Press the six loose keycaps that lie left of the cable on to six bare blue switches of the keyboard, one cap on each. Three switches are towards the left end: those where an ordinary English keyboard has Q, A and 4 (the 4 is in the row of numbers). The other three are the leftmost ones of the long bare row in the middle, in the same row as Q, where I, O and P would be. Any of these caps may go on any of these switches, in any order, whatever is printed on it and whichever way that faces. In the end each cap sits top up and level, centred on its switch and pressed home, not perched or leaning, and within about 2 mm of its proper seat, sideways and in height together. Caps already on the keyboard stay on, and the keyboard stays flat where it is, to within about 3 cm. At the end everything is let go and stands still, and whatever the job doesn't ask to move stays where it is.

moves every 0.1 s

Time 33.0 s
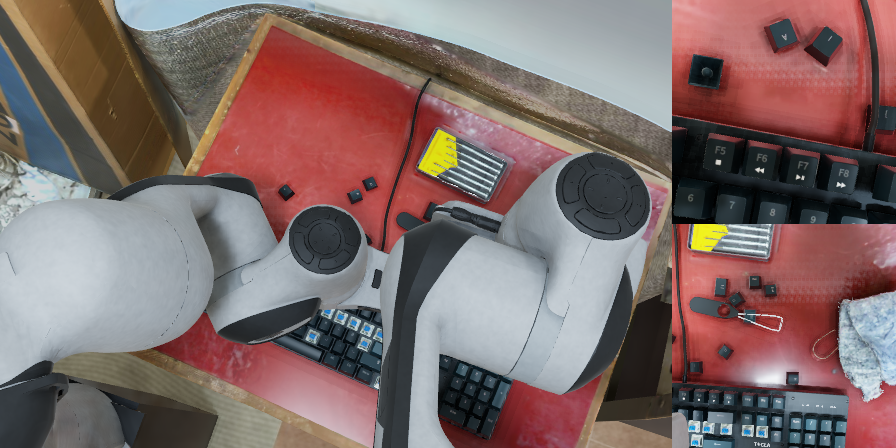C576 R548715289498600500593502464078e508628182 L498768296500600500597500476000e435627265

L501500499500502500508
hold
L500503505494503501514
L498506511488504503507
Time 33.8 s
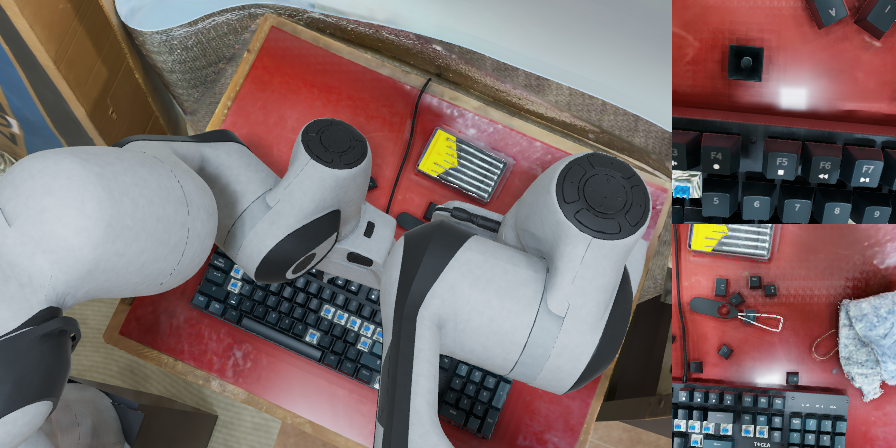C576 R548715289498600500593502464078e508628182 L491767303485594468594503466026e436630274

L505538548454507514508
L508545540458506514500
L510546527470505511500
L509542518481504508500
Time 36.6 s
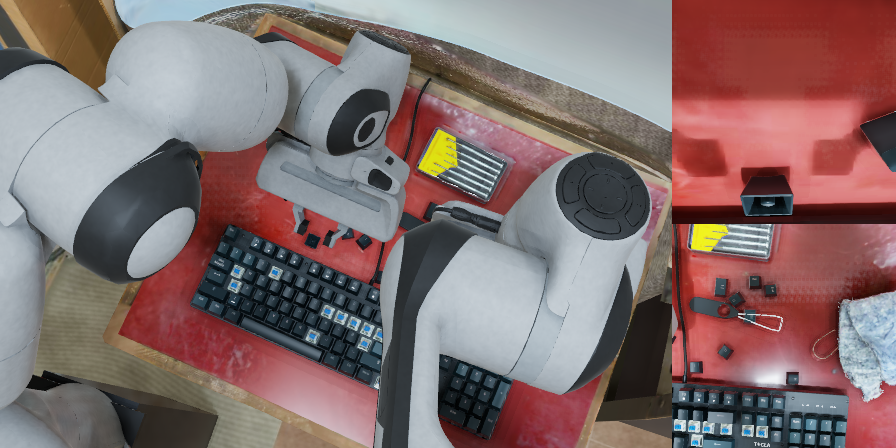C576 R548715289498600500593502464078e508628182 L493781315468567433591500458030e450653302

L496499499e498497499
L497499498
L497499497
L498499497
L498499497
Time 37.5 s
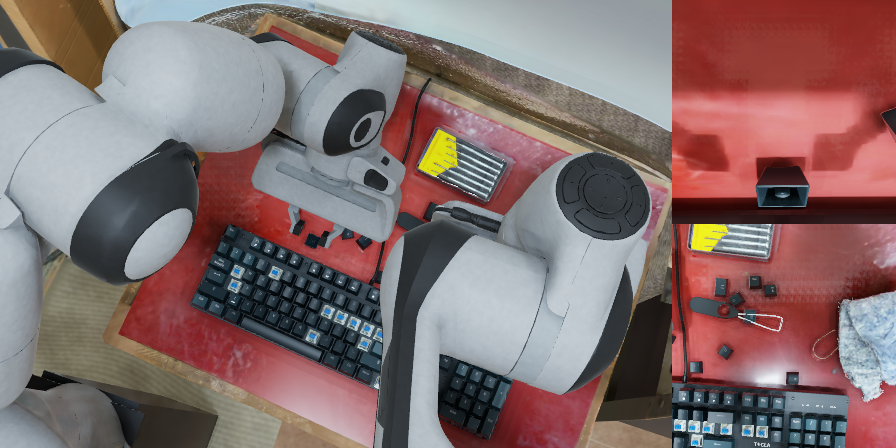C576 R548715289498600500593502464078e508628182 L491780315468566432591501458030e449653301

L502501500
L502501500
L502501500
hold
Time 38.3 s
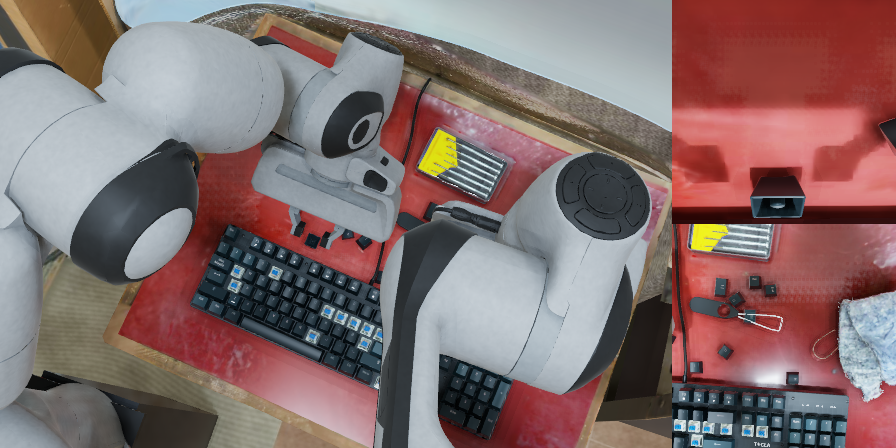C576 R548715289498600500593502464078e508628182 L492782315470567432591501460030e449653302

L501519500
L501516501
L502512501
L502509502
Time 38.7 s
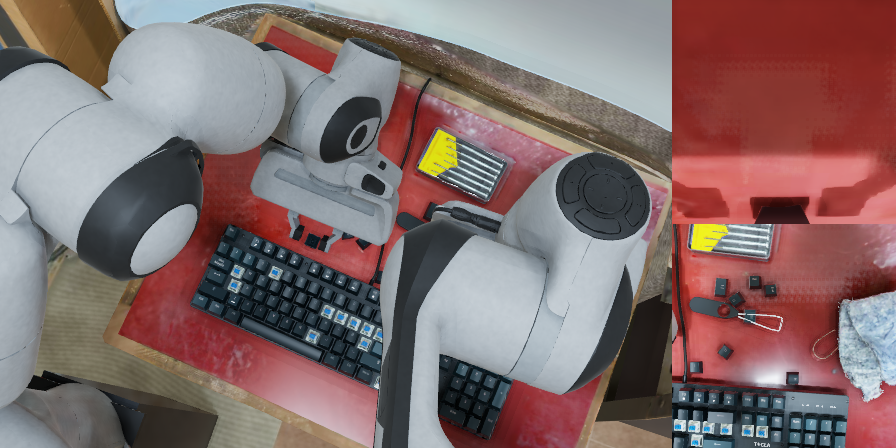C576 R548715289498600500593502464078e508628182 L491784314470567432592501460030e450654303

L503508503
L503507503
L503506503
L503504503
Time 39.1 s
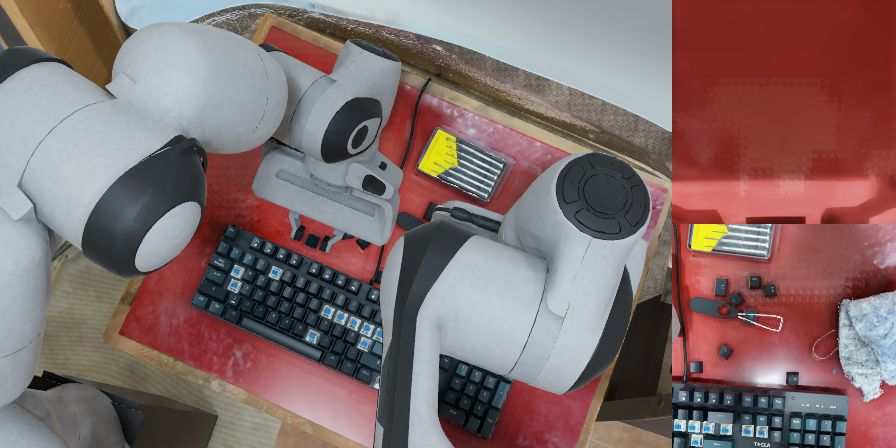C576 R548715289498600500593502464078e508628182 L492786315470567432592500460030e450656303

L502502502
hold
hold
L498497499
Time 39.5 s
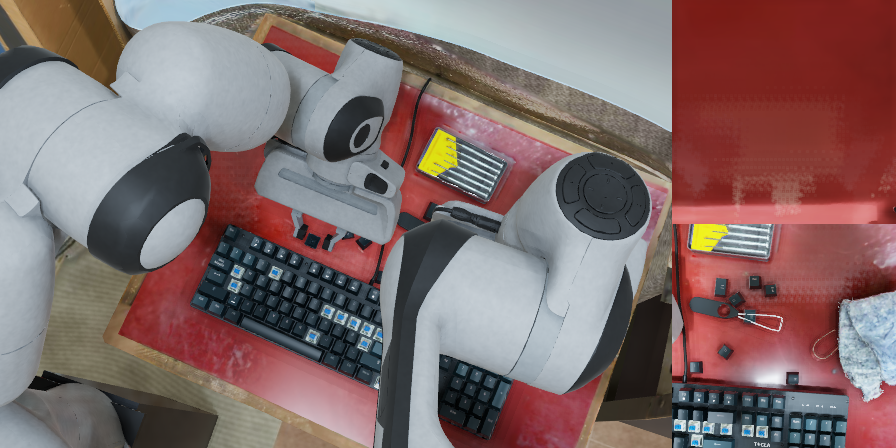C576 R548715289498600500593502464078e508628182 L492787315470567432592499460030e451657304

L498497499
L498497499
L498497499
L498498500
L498498501
L498498501
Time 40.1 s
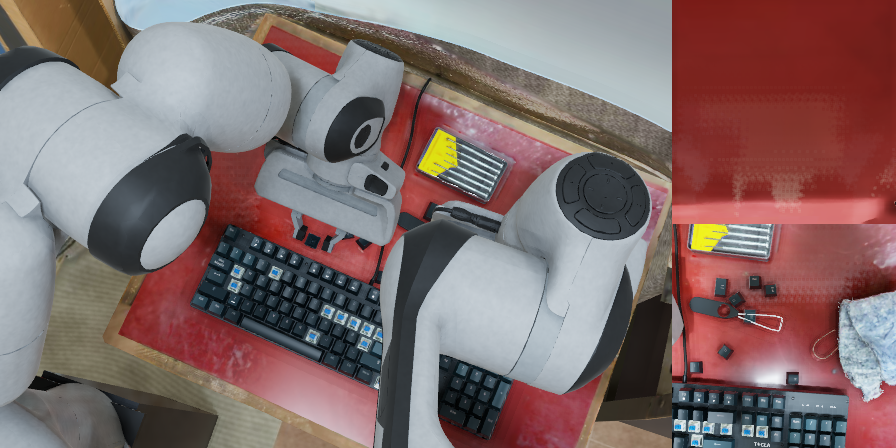C576 R548715289498600500593502464078e508628182 L492787315470566431591500459030e451657304

L499498501
L500499500500500500495
L501500499500500500495
L501500499500500500495
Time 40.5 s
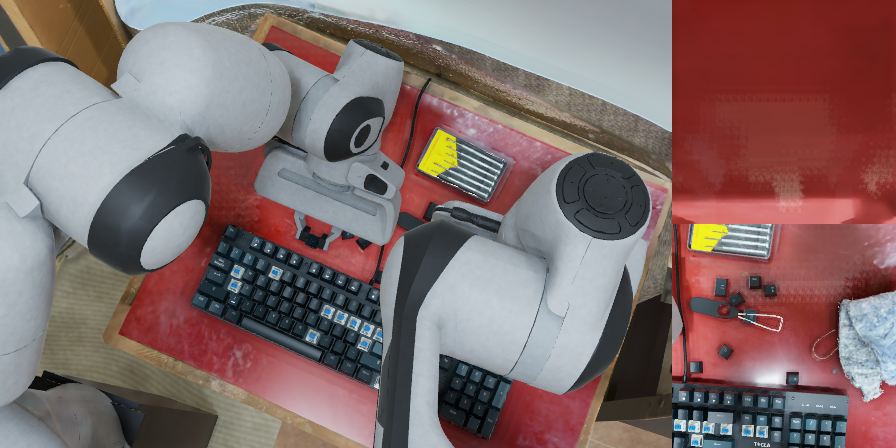C576 R548715289498600500593502464078e508628182 L492787315469566432591500459020e451657304

L501500499500500500495
L501500499500500500495
L500500499500500500495
L500500500500499500495
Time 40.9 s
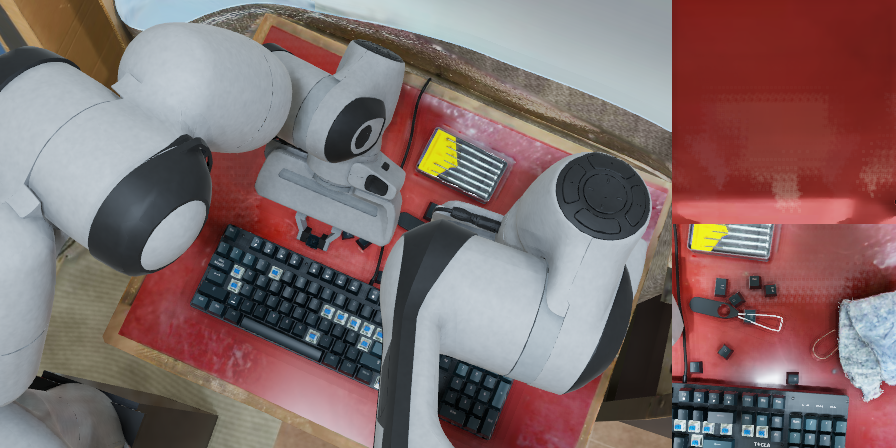C576 R548715289498600500593502464078e508628182 L492787315469566432591500459017e451657304

L500500500500499500495
L500497500502499499508
L500494501505499498500
L501489507517499493500
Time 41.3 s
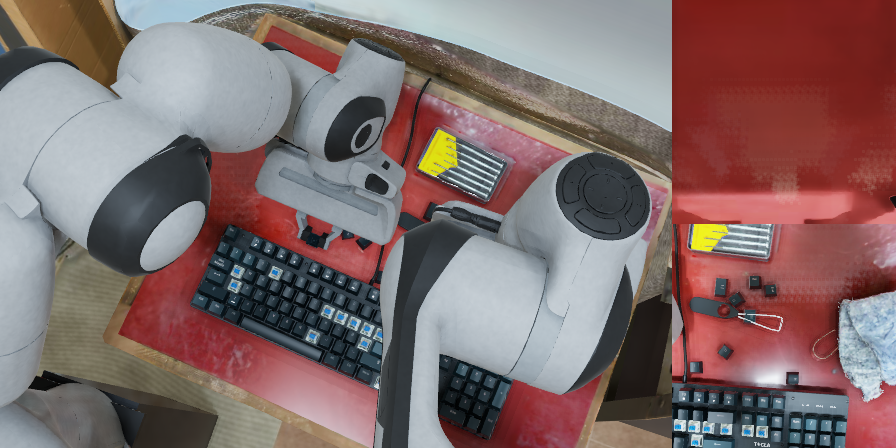C576 R548715289498600500593502464078e508628182 L493786316470568433591500459017e451655303

L501485512528499488500
L498485515542500483500
L494483516551500480500
L491486513553499480500
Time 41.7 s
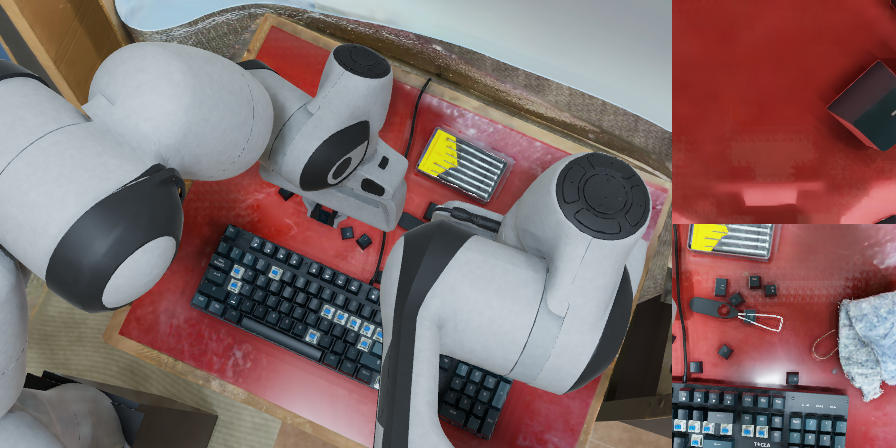C576 R548715289498600500593502464078e508628182 L496785325485593466591499458017e448646294

L489488503541499484500
L489494502539498484500
L492497500529498487500
L494503502528497487500
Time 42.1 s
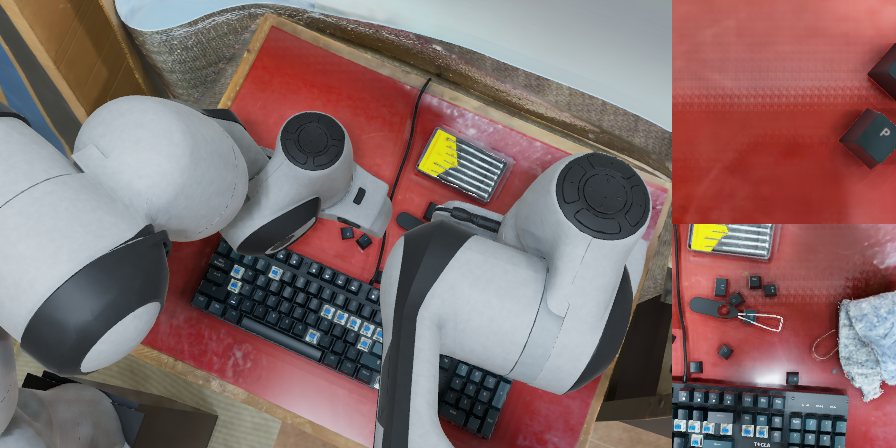C576 R548715289498600500593502464078e508628182 L495783328501600505590501457017e448639283

L496502499522498489500
L498505502529498486500
L499510502527498487500
L499514502525498489500e566543464
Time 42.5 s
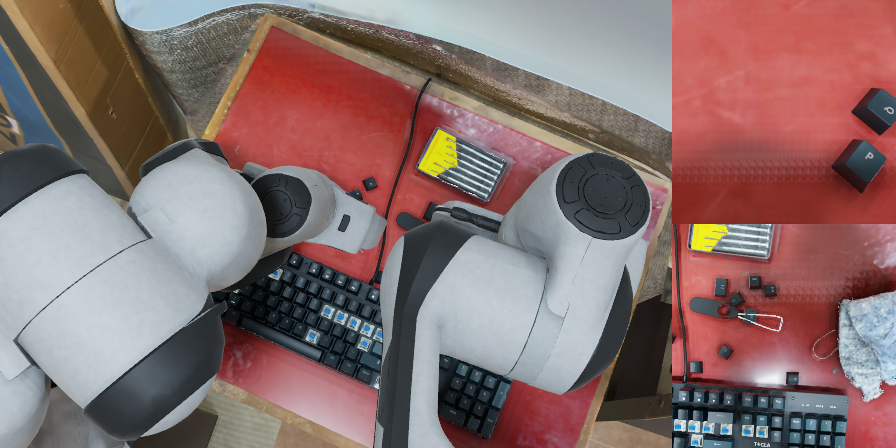C576 R548715289498600500593502464078e508628182 L495781328515594530590499457017e459642274

L496517502517498493500
L495517503510498497500
L494512506505497498500
L494505509503496499500
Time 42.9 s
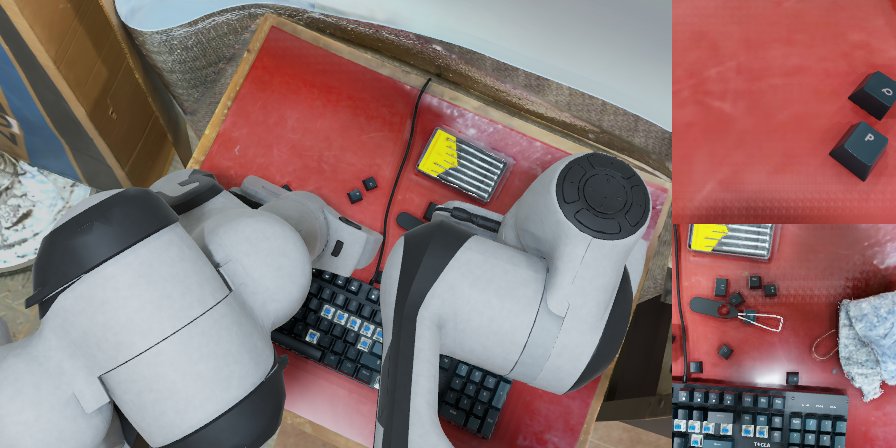C576 R548715289498600500593502464078e508628182 L495785327518590539590501456017e469649268

L496502508502496498500
L498501506502496498500
L498502504501496498500
L498503503501497499500
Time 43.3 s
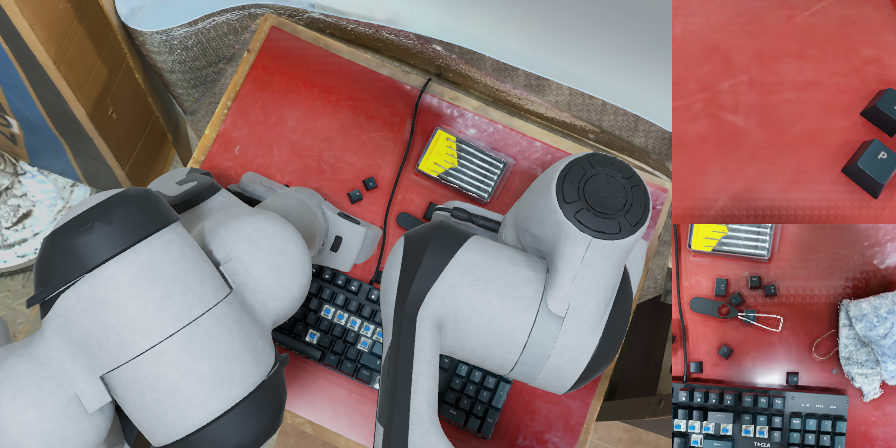C576 R548715289498600500593502464078e508628182 L495785329518589541591500458017e470650268

L498504501
L499504501
L500504500
L501503499
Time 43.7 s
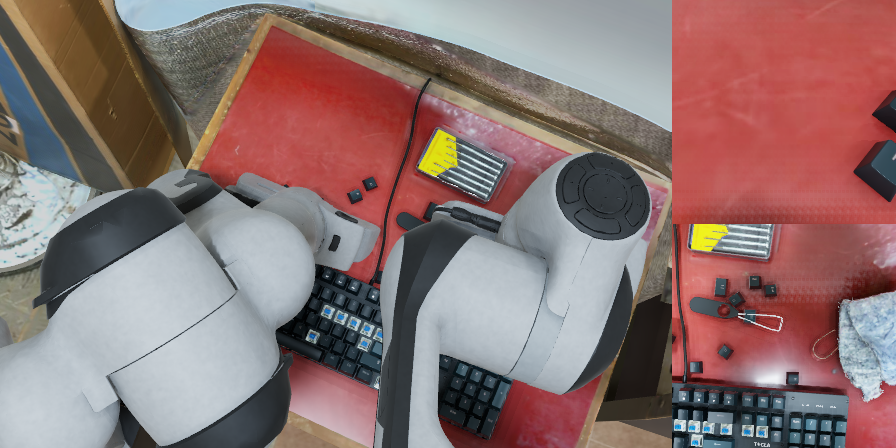C576 R548715289498600500593502464078e508628182 L494786329518589541591500459017e470651268

hold
hold
hold
hold
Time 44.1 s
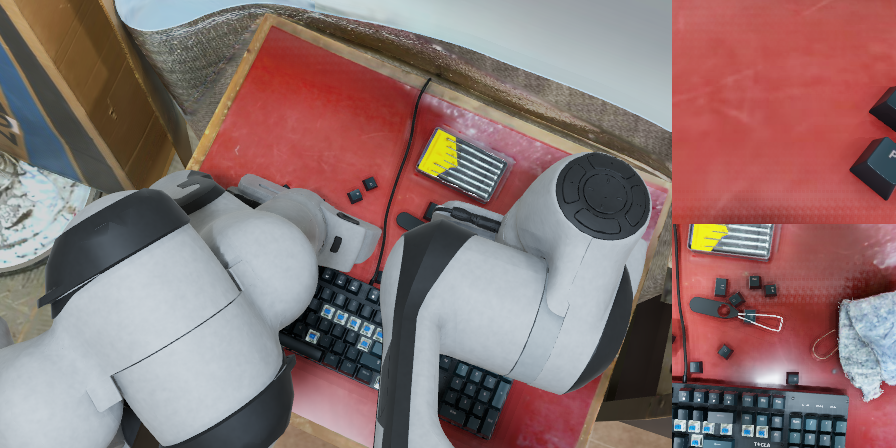C576 R548715289498600500593502464078e508628182 L494786329518589541591500459017e471651268

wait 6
L499500500
L499502500
L499503500
L499505500
L499505500
L500506500
L500505500
L500505501
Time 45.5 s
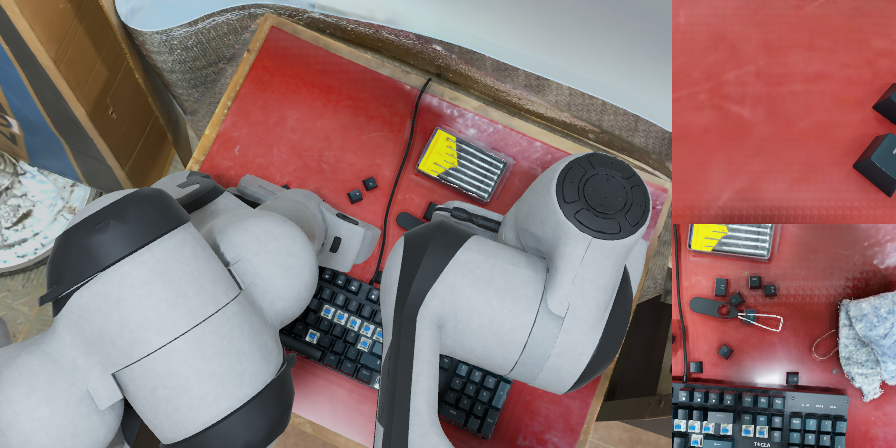C576 R548715289498600500593502464078e508628182 L494787329518589541591500459017e471651269

L500504501
L501504501
L501503501
L501503501
L500503500
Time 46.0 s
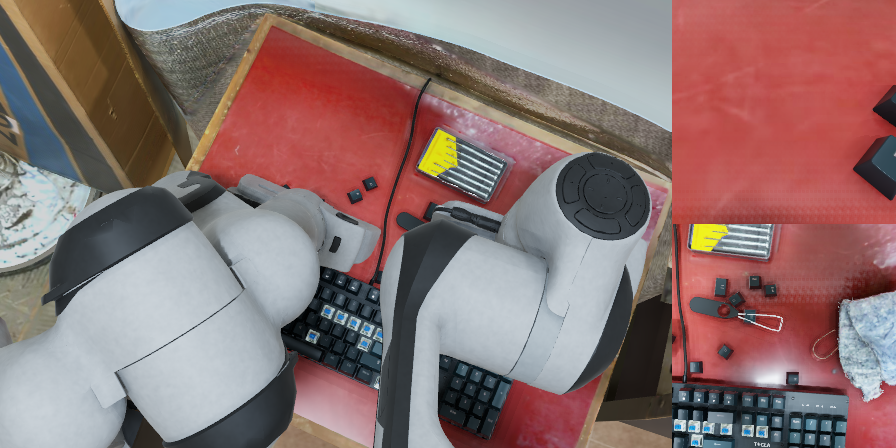C576 R548715289498600500593502464078e508628182 L494787329519589542591500459017e471652269

L500503500
L500503500
L500503499
L500503499
L499503499
L499503499
L500502500500500500514
L500500500
hold
L501496501500500499495
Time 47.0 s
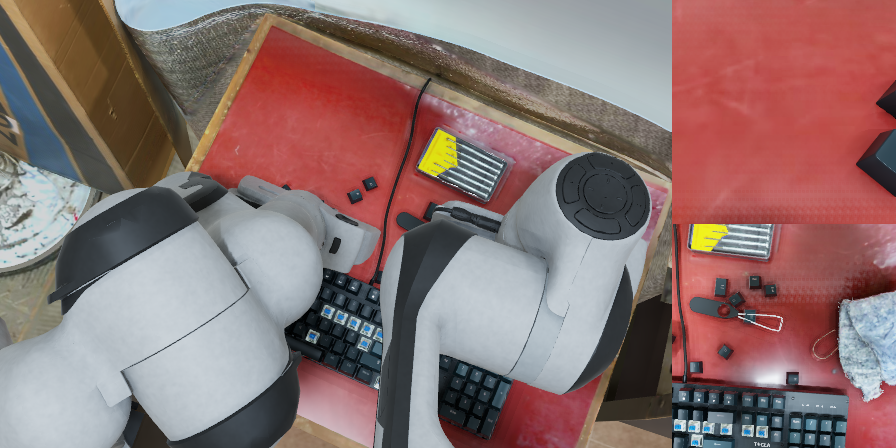C576 R548715289498600500593502464078e508628182 L494788329518589541591500459029e472653269

L501496501500500500495
L500496501
L499496502
L499496501
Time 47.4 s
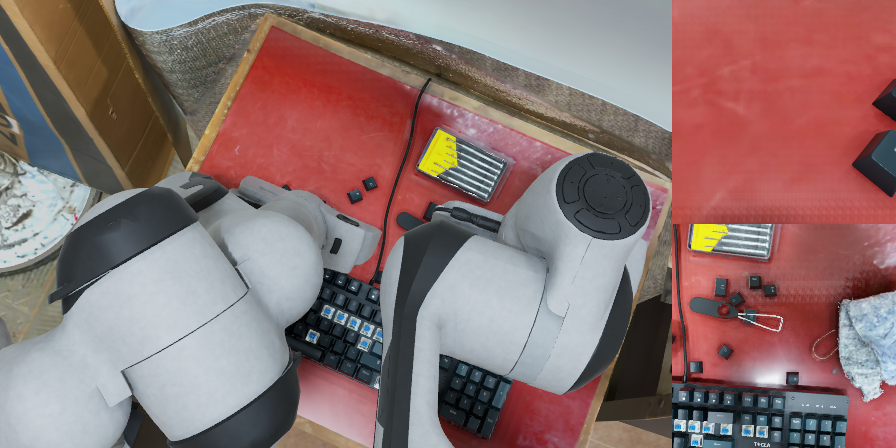C576 R548715289498600500593502464078e508628182 L495788329519589541591500459022e472653269

L499496501
L499496501
L499496501500500500509
L499496501500500500509
L500496501500500500507
L502496500
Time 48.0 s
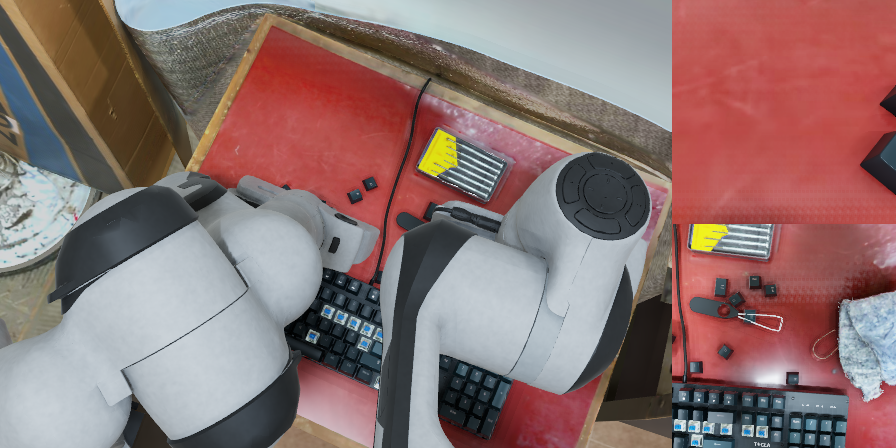C576 R548715289498600500593502464078e508628182 L494788329518589542591500460028e472653269

L502496500
L502496500
L502492500
L502488500
L502482500
L502476500
L502475500
L501475499
L500476497496501502500
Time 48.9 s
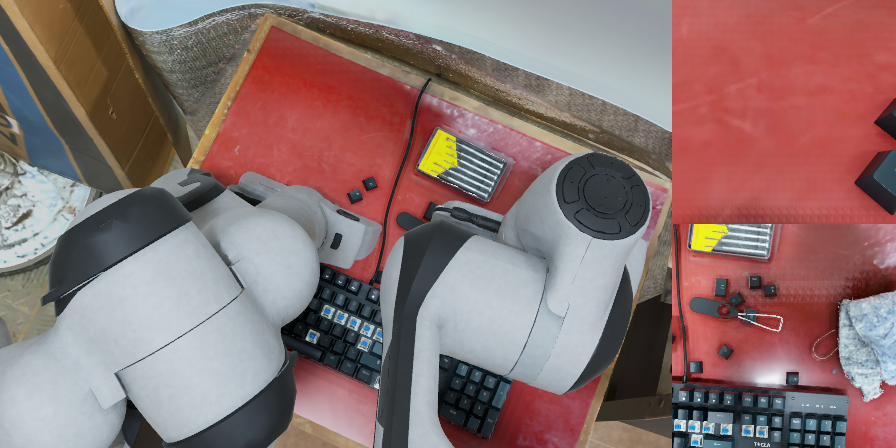C576 R548715289498600500593502464078e508628182 L495786330518589542592500460028e470651270

L499477496492501504500
L499478496481502508500
L500479497475502510500
L500474502476502508500
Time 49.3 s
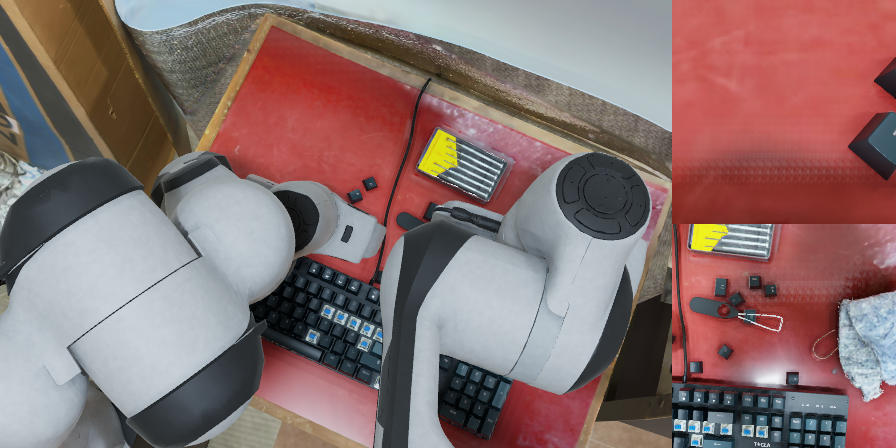C576 R548715289498600500593502464078e508628182 L495787327509596525592502461028e462646275

L498472508476501508500
L496472507478503508500
L495479502469504513500
L496485500463504515500
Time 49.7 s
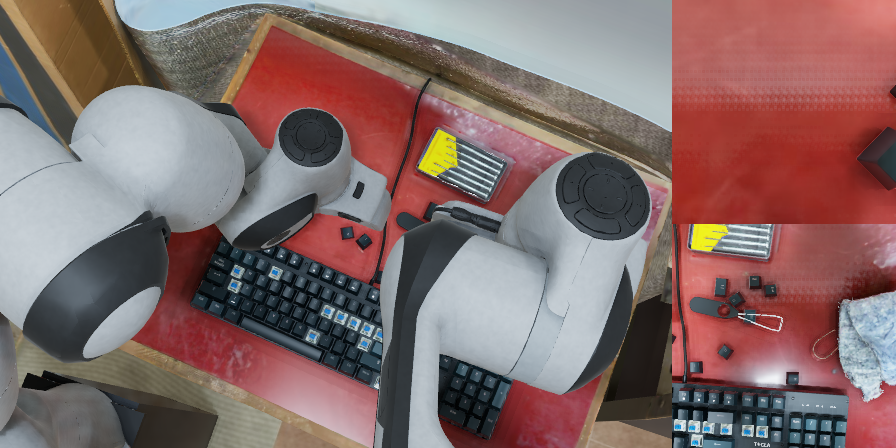C576 R548715289498600500593502464078e508628182 L494783329497600497593501462028e446640288

L499487500467504513500
L502489502462503514500
L502495501459503515500
L502498500454503517500
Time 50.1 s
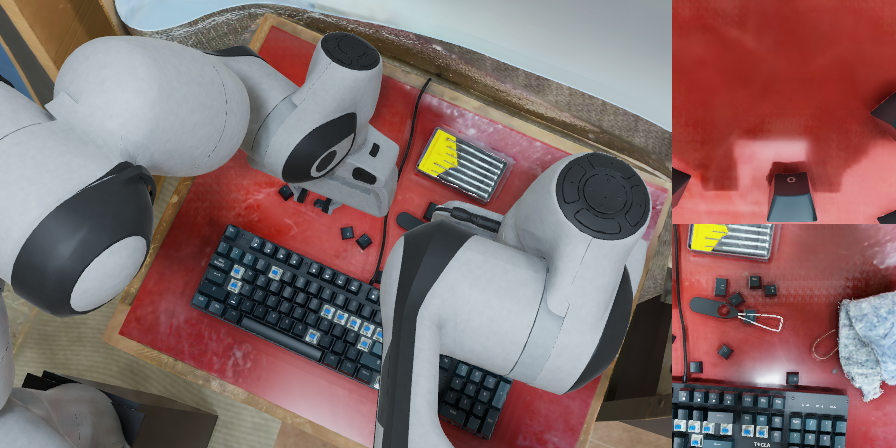C576 R548715289498600500593502464078e508628182 L493780327480589460592503461028e444644296

L504501504460503514500
L505503508467502511500
L504503507478502506500
L503498506487502502500
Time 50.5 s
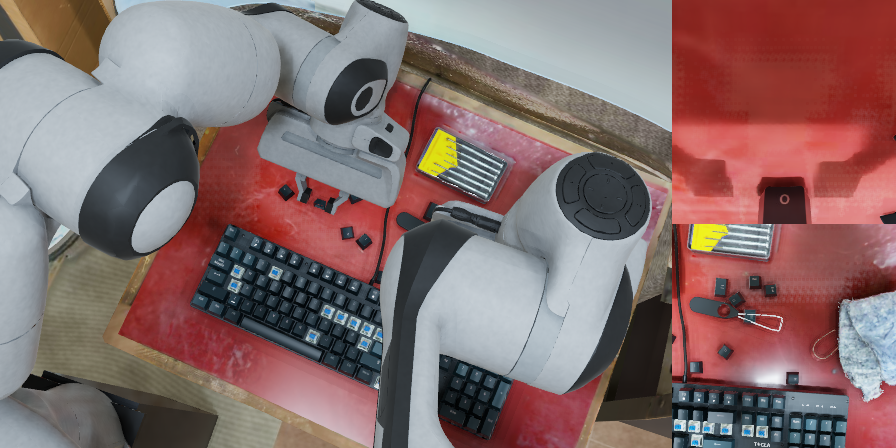C576 R548715289498600500593502464078e508628182 L494783328470569434592503460028e448658307

L501492505494502500500
L499485504497502499500
L498481503
L497481502
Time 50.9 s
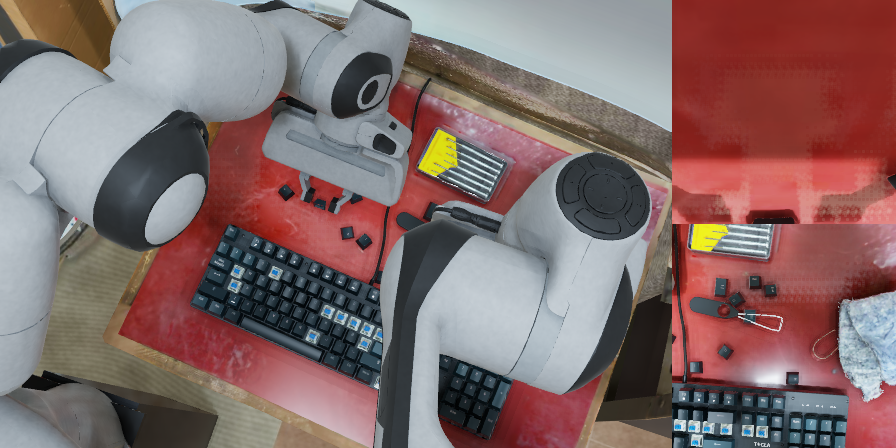C576 R548715289498600500593502464078e508628182 L495784328469566432592501460028e449662309

L497483502
L496487501
L496492500
L495498499
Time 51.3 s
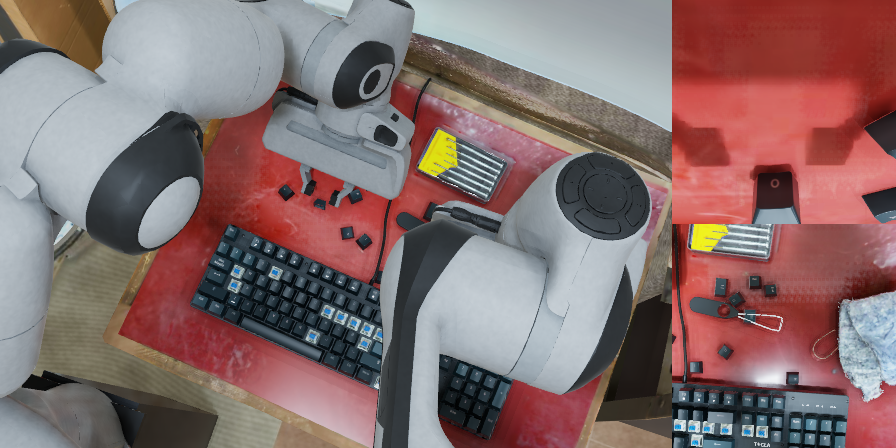C576 R548715289498600500593502464078e508628182 L495780329469567432591500459028e449660308

L495502497
L496504496
L498504497
L501502499
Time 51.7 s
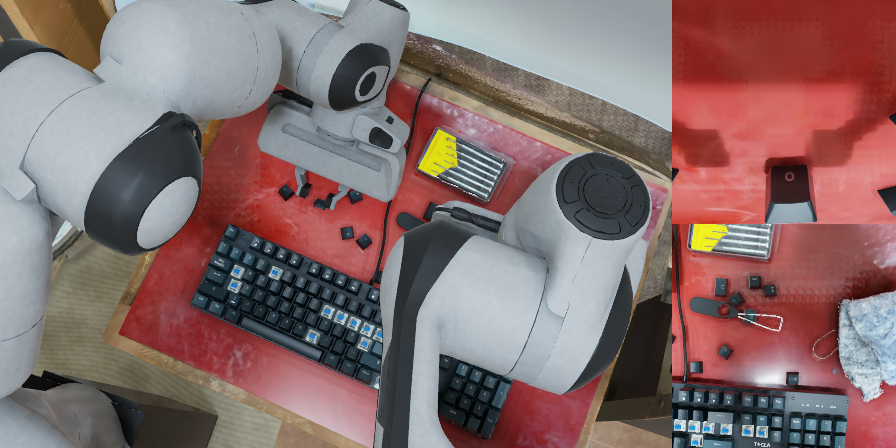C576 R548715289498600500593502464078e508628182 L493780328469565431591500459028e448659308

L502501501
L503501501
L502500501
hold
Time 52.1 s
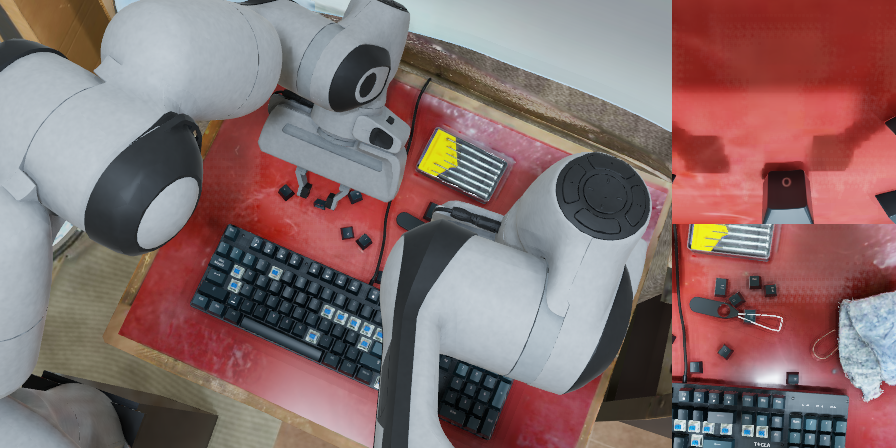C576 R548715289498600500593502464078e508628182 L494781328469566432591500459028e449659308

hold
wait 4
L500506498
L501512497
L501516496
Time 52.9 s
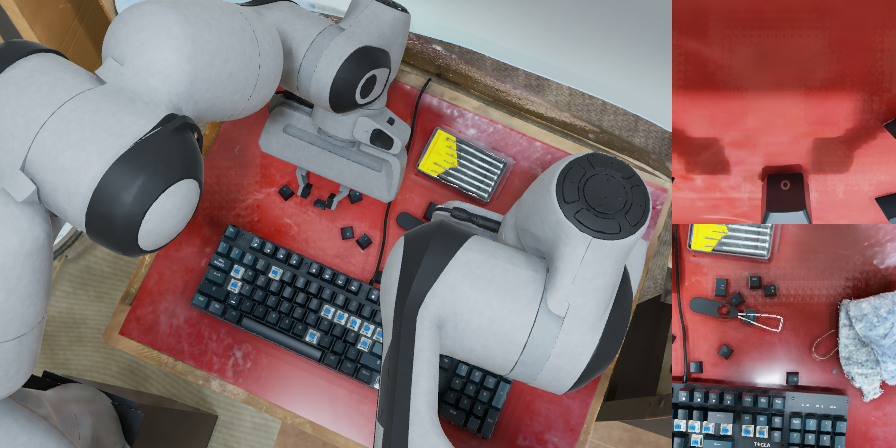C576 R548715289498600500593502464078e508628182 L494781328469567432591501459028e449659307

L502519496
L502518498
L502516499
L502513500
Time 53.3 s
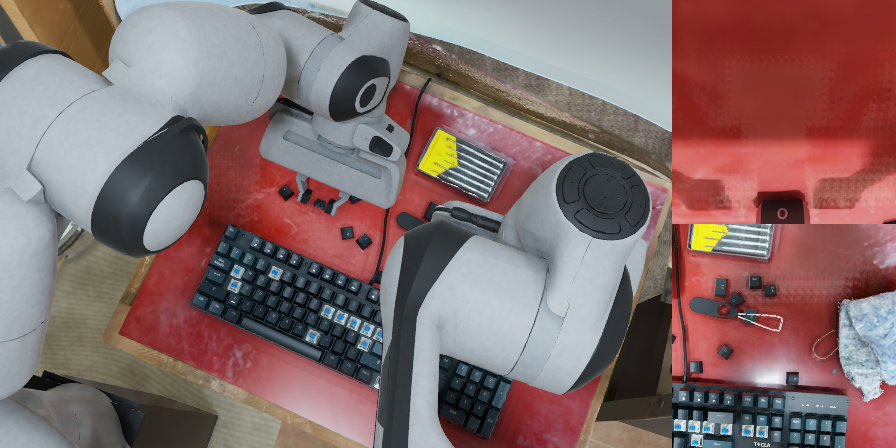C576 R548715289498600500593502464078e508628182 L494784327469567433591501459028e450660308

L502510501
L503508502
L503507502
L503507502
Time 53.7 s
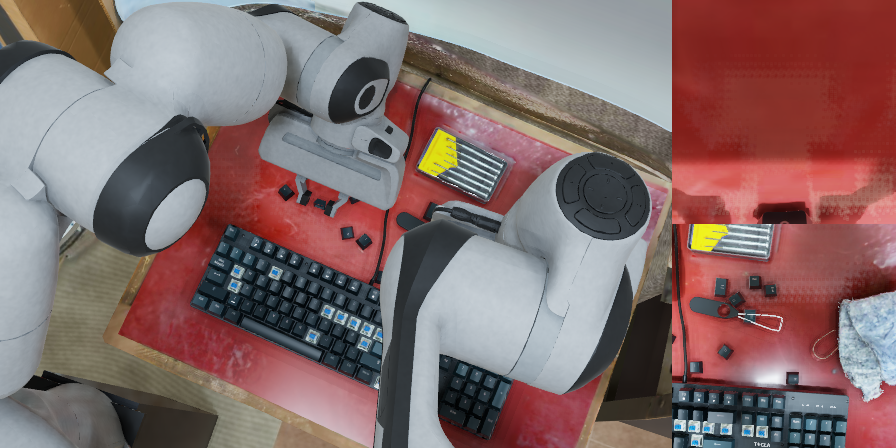C576 R548715289498600500593502464078e508628182 L493785327469567432591501459028e450661308

L503506502
L503504503
L503502502
L502499501
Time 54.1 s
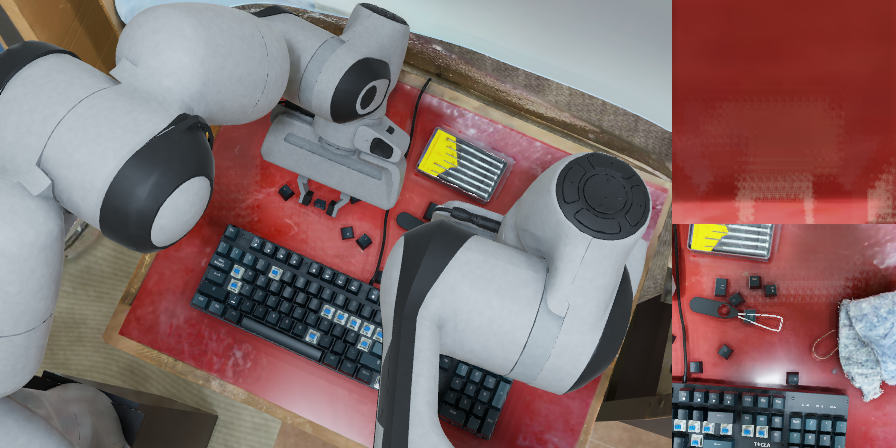C576 R548715289498600500593502464078e508628182 L494787328469567432591501459028e450663309

L501498500
L500497499
L499497499
L499497498
L499497499
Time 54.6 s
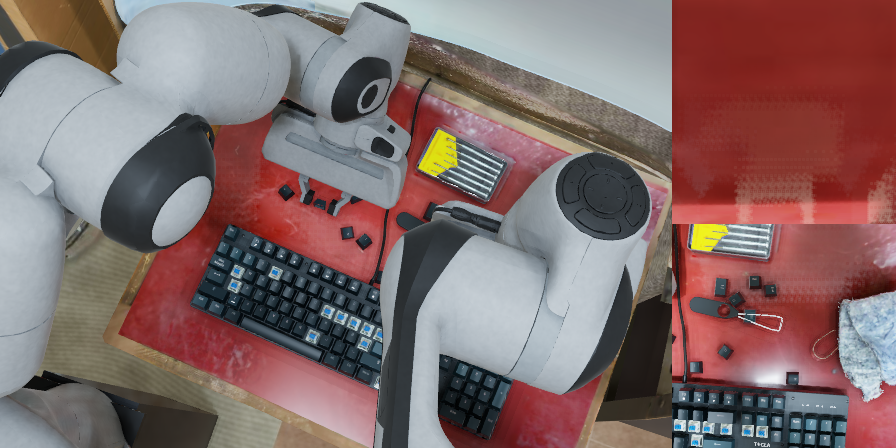C576 R548715289498600500593502464078e508628182 L494787328469567432591501459028e451663309

L499497499
L499498499
L499498500
L499498500
L500499500500500500495
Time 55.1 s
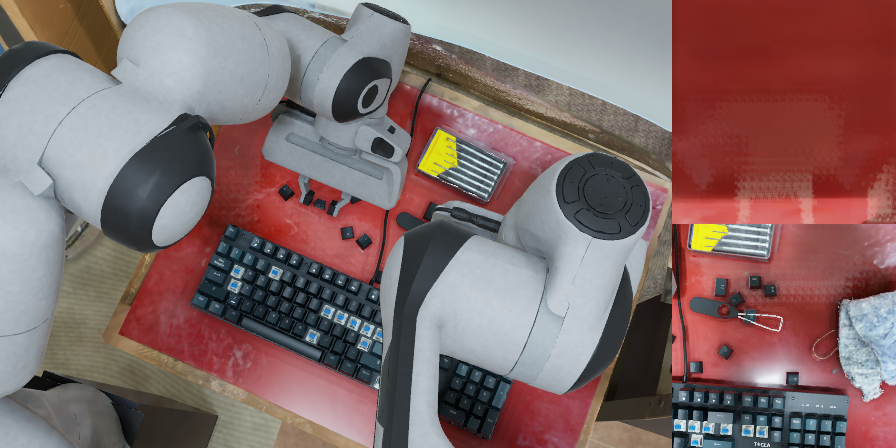C576 R548715289498600500593502464078e508628182 L494787328469566432591501459028e451663309

L500500500500500500495
L500500500500500500495
L500500500500500500495
L500500500500500500495
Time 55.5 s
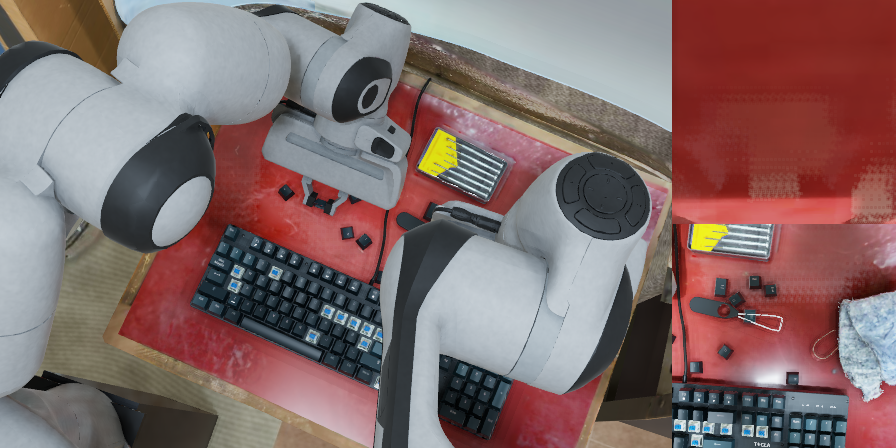C576 R548715289498600500593502464078e508628182 L494787328469566432591501459017e451663309

L500500500500500500495
L500500500500500500495
L500500500500500500495
L500498500503500499495
